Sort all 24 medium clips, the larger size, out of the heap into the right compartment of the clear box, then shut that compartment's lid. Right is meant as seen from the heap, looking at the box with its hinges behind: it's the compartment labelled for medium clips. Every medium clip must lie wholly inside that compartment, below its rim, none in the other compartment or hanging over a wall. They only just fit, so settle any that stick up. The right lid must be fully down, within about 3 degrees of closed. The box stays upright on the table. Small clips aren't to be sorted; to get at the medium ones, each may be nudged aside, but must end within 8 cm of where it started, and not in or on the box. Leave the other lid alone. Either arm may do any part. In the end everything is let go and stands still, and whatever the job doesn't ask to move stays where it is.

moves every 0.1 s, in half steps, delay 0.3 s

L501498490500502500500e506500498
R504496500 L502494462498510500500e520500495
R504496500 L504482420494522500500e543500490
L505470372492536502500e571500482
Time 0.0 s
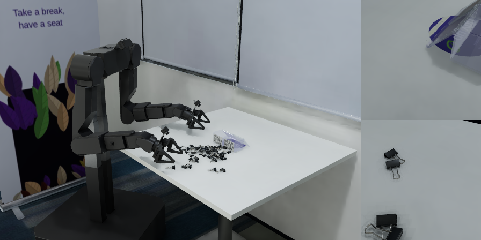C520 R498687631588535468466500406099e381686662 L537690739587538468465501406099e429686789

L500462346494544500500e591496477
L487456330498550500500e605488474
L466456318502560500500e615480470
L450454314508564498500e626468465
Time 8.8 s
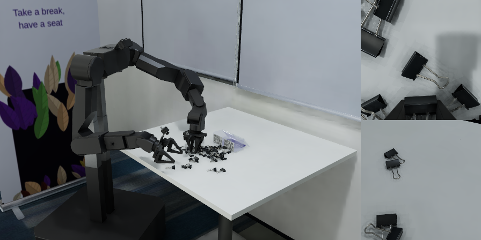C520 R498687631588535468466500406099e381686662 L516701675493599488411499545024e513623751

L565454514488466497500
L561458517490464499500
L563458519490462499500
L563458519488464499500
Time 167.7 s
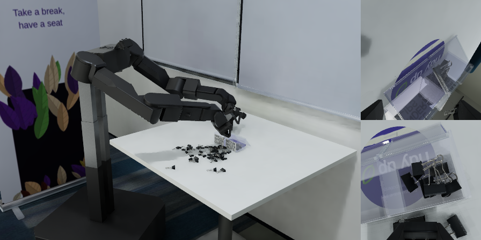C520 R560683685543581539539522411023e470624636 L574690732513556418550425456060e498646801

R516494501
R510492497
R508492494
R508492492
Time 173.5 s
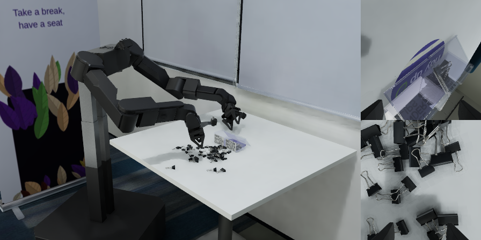C520 R523684658529594518507517402040e445622606 L574690732513556418550425456060e499646801

R457506476494500504500
R447506477492500506500
R432508464490498509500
R454506468494500506500
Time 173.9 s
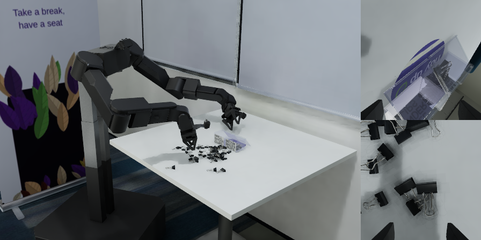C520 R514684652526595514506513401040e439620601 L574690732513556418550425456060e499646801

R459504474494500506500
R455504476492500508500
R448506471490500509500
R458504468490502507500
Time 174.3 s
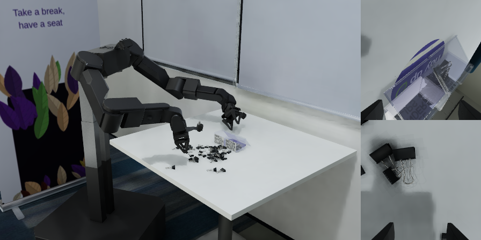C520 R505685645522597510505509401040e433618598 L574690732513556418550425456060e499646801

R475500485
R484504493
R483508489496500502500
R479512485494502504500
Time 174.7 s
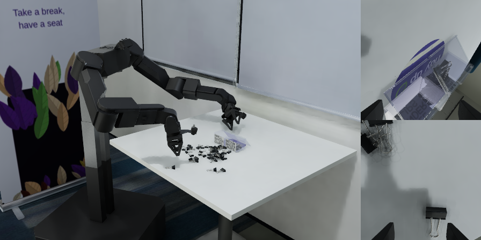C520 R496687640517598505503504400040e429617595 L574690732513556418550425456060e499646801

R482514493
R484512495
R483512491496500502500
R483510489
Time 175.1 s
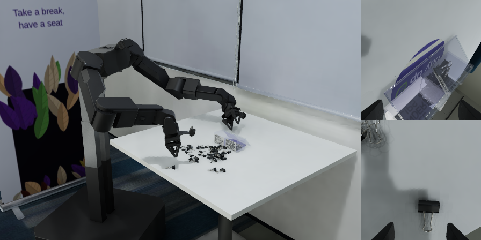C520 R494688638516599503503502400040e428616595 L574690732513556418550425456060e499646801

R484510495498498504500
R488508495
R494504498
R496502496
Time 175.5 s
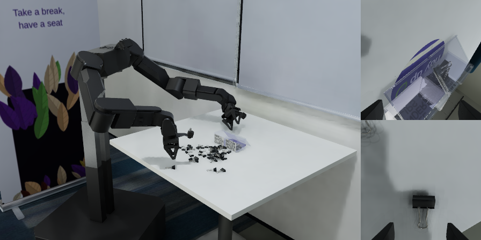C520 R492690637515599501502501400040e427616594 L574690732513556418550425456060e499646801

R496504498
R496502498
R496502498
R498502498
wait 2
R500520496498504500500
R500536496498506500500
R498538500
R504530504
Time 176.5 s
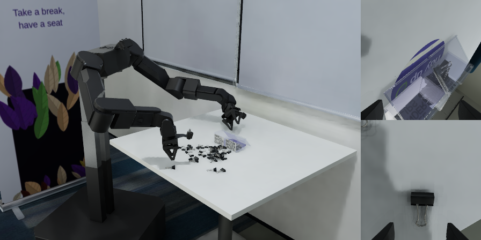C520 R491691636515599500502500400040e426617594 L574690732513556418550425456060e499646801

R512522507
R510522507
R506522506
R506512506
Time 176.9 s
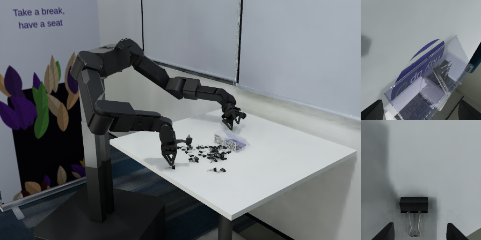C520 R491697635514599499500499400040e426620595 L574690732513556418550425456060e499646801

R506504506
R506502508
R506502508
R506502508
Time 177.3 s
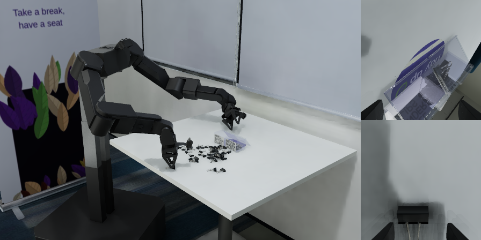C520 R491700634513599499500499400040e427621596 L574690732513556418550425456060e499646801

R504500506
hold
hold
R502506500
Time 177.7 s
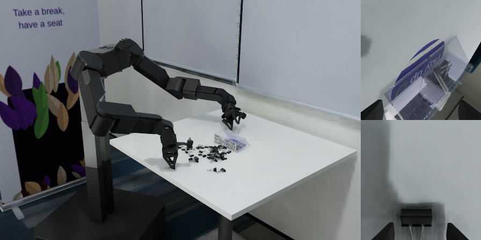C520 R491700635513599499500499400040e427621596 L574690732513556418550425456060e499646801

R502510500
R500514502
R500512502
R500510502
R500508500
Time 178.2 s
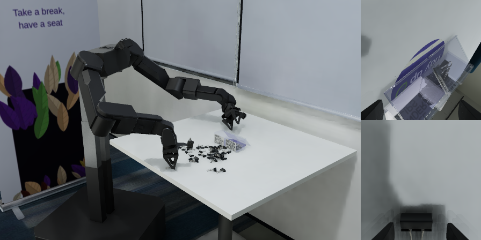C520 R492701635514599499500499400040e428622596 L574690732513556418550425456060e499646801

R500506500
hold
R500502502500500500479
R500500502500500500479
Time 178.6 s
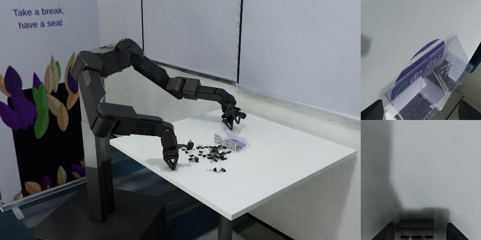C520 R492702635514599499500499400040e428623597 L574690732513556418550425456060e499646801

R498500502500500500490
hold
hold
hold
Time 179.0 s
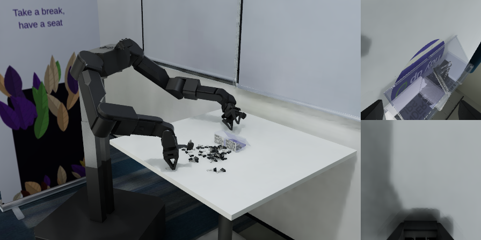C520 R492703635514599499500499400023e428623597 L574690732513556418550425456060e499646801

R498490502500500500507
R496478500
R513452513500494494500
R531432524499490488500
R556436533499488484500
R566456540499486482500
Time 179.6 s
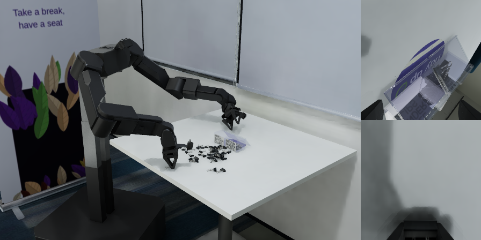C520 R491702637513599500501500400023e429622597 L574690732513556418550425456060e499646801

R567476550501486484500
R566478542499488486500
R568474532495490484500
R570472532495490484500
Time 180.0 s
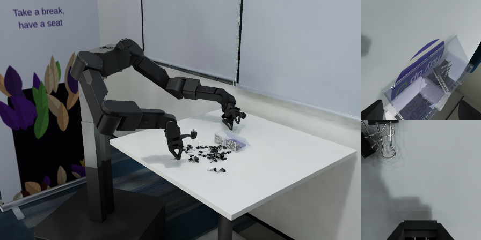C520 R500694646522598502512499401023e435621599 L574690732513556418550425456060e499646801

R566476538497488486500
R566478536497490484500
R564476533495490486500
R564476533495490486500
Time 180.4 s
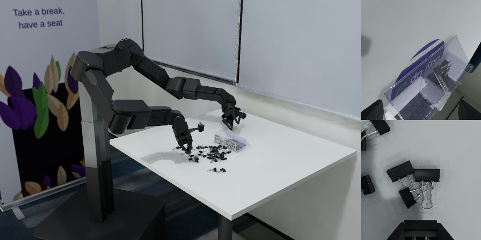C520 R512691655531595503520496402024e443622605 L574690732513556418550425456060e499646801

R568474534495490484500
R566476534495490486500
R566478534493490484500
R568476532493490484500
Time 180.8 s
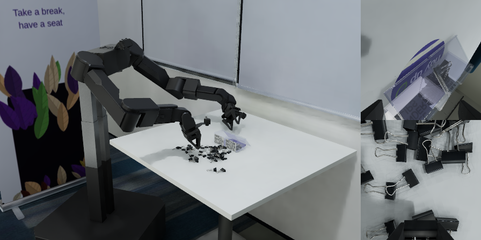C520 R524688664539592504528492404024e452622612 L574690732513556418550425456060e499646801

R564476533493490486500
R568474530493492482500
R568474532493490482500
R564478533491490484500
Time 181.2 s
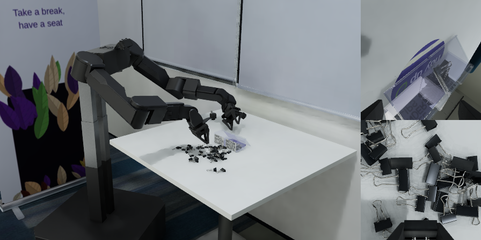C520 R535686673548588505536485408024e459621619 L574690732513556418550425456060e499646801

R566476530491490482500
R562474529491490482500
R553478519491494486500
R545480514493496488500
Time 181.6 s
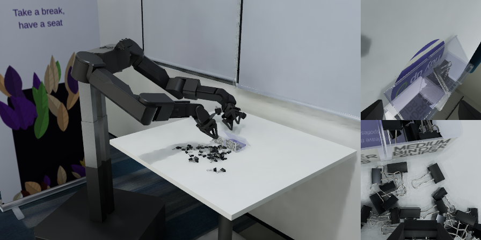C520 R545684681556583506542478412024e466620627 L574690732513556418550425456060e499646801

R540486506493498490500
R536490500496498494500
R532492498496500494500
R528490494498502494500
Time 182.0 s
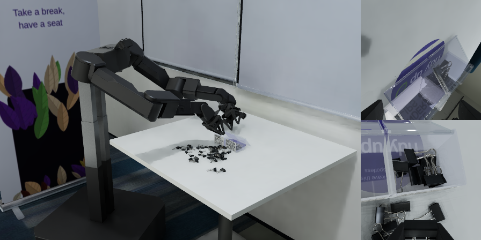C520 R554682688563578506545470416024e471619635 L574690732513556418550425456060e499646801

R524490497498500496500
R522490497498500496500
R522490499
R522490499498500494500
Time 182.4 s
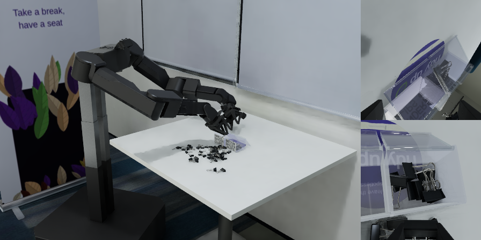C520 R558683689564577506546468417024e473619638 L574690732513556418550425456060e499646801

R518490497
R512490493
R510490491
R508490494
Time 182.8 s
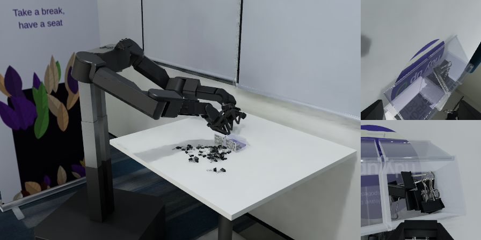C520 R560683690566575506546466418023e474620640 L574690732513556418550425456060e499646801

R508490494
R508488496
R506490496
R506490498
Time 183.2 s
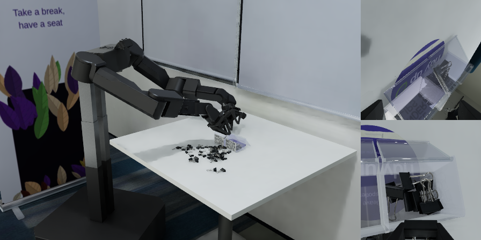C520 R560684690566575506546466418023e474619641 L574690732513556418550425456060e499646801

R502496498
hold
hold
hold
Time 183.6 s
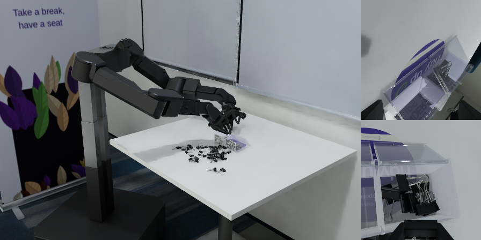C520 R561682690566575506546466418023e474619641 L574690732513556418550425456060e499646801

R510502505512504505500
R521504511525508511500
R529504508531514512500
R528508506531516514500
R526512503529516516500
R522520505529516516500
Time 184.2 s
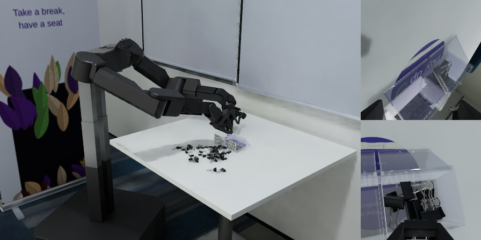C520 R564682691563577512545477414023e475619642 L574690732513556418550425456060e499646801

R512518499517512511500
R502516494506506506500
R496512496
R494512500
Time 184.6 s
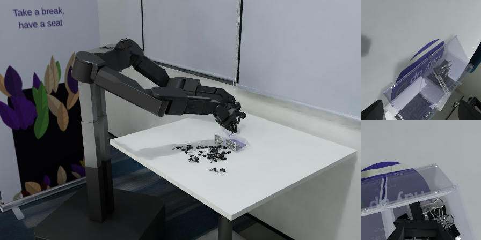C520 R570682693557579522538498407023e476620647 L574690732513556418550425456060e498646801

R494512500
R494512500
R496522498
R500528496
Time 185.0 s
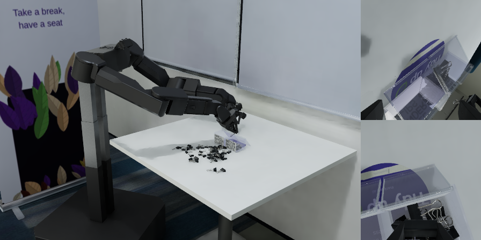C520 R570682693557579522538499407023e477620648 L574690732513556418550425456060e498646801

R500530496
R500526502
R500518504
R500514504
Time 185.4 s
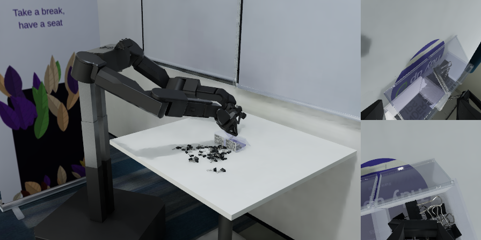C520 R569686692556579523536501407023e476622649 L574690732513556418550425456060e498646801

R500508504498500500514
R498504504498500500505
R498502506
R496502506
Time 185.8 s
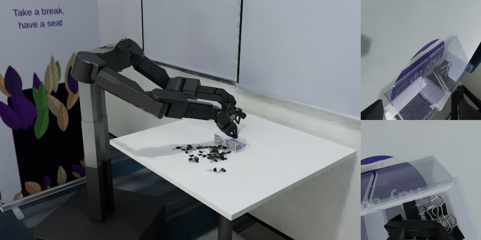C520 R570689692556579523536501407028e477623650 L574690732513556418550425456060e498646801

R496496504
R494490500
R490476495
R487466487
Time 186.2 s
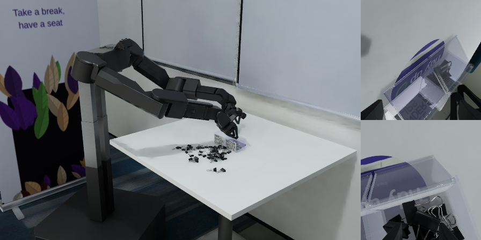C520 R570688692556579523536501407028e476623650 L574690732513556418550425456060e498646801

R478466459498500500513
R469468442498498502513
R475468447498498500507
R481476443498500500500
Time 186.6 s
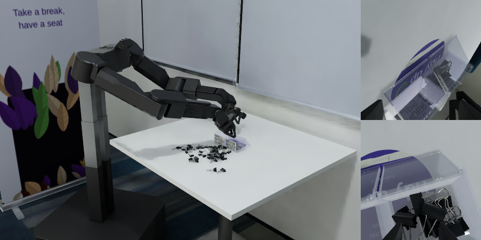C520 R566687692555581522537501407031e475623646 L574690732513556418550425456060e498646801

R479486443500498502500
R477490439500498504500
R478494419496500504500
R480492419496500504500
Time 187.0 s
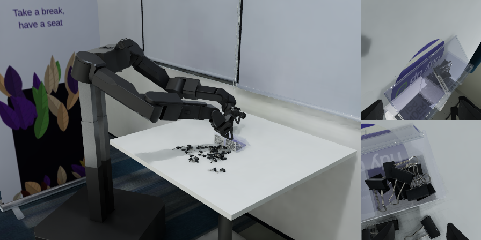C520 R560685681552583521537500407040e470622635 L574690732513556418550425456060e498646801

R480490427496500504500
R480490429496500504500
R476494427496500504500
R478494425496502504500
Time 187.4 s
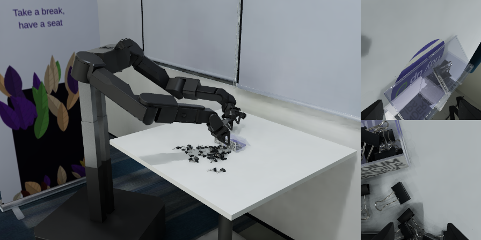C520 R555686667548585521538501408040e465621626 L574690732513556418550425456060e498646801

R476494423496502504500
R478492423496500504500
R478494423496500504500
R480494421496502504500
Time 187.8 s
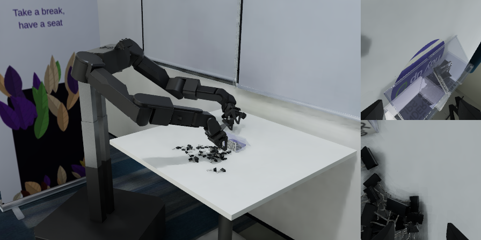C520 R549688653544588519539501408040e459619618 L574690732513556418550425456060e498646801

R482496423496504504500
R486494429496504504500
R489494441
R496490458
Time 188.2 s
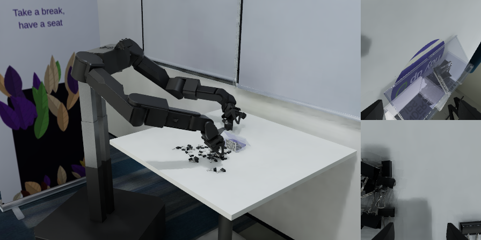C520 R544689642540590519541501409040e456617614 L574690732513556418550425456060e498646801

R498496464496504500500
R498500470
R500502470498502502500
R500502472
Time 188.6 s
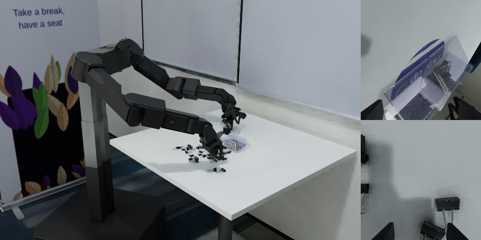C520 R542690634538591518540501408040e453616611 L574690732513556418550425456060e498646801

R502504472
R501502478
R499504480
R501502480498502500500
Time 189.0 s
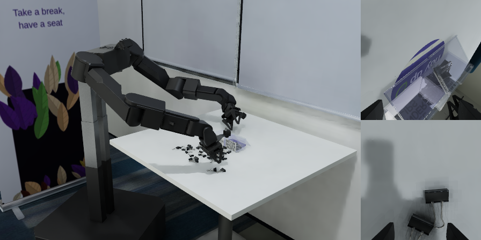C520 R541692630537591517539501408040e453616611 L574690732513556418550425456060e498646801

R501500484
R501498490
R502496496
R502496496
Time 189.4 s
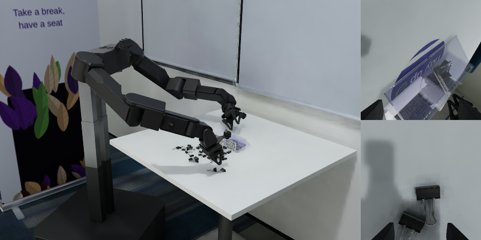C520 R541692628537591517539501408040e453616611 L574690732513556418550425456060e498646801

R502496496
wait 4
R516512501492490498500
R530524506488482495500
R533522512490488497500
R523518511496494498500
R516516499
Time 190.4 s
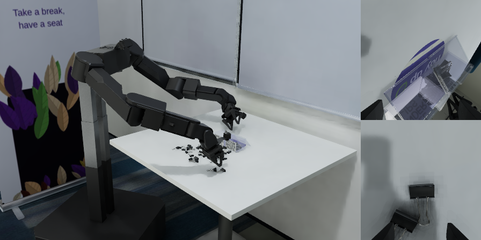C520 R543695627538591515545496411040e456617614 L574690732513556418550425456060e499646801

R512520491
R506518500
R502512508
R500504508
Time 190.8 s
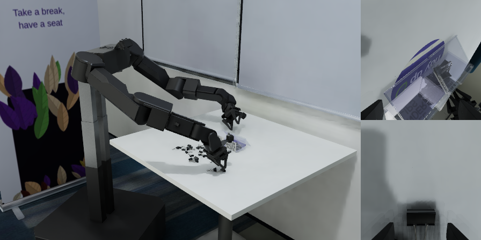C520 R547698628539591514548493412040e461617619 L574690732513556418550425456060e499646801

R500504506
R500504506
R500504506
R500504508
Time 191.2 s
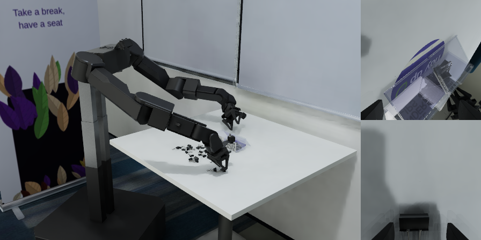C520 R548699628539591513547493412040e462618621 L574690732513556418550425456060e499646801

R498504506
R498504504
R500510504
R502514502
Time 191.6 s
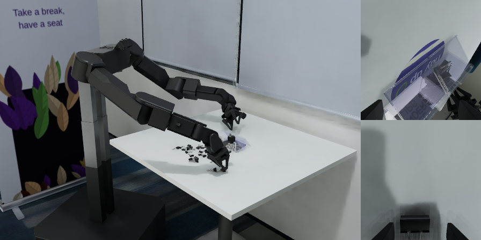C520 R548699628539591514547493412040e462618621 L574690732513556418550425456060e499646801

R502512502
R502510498
R502508496
R502510496
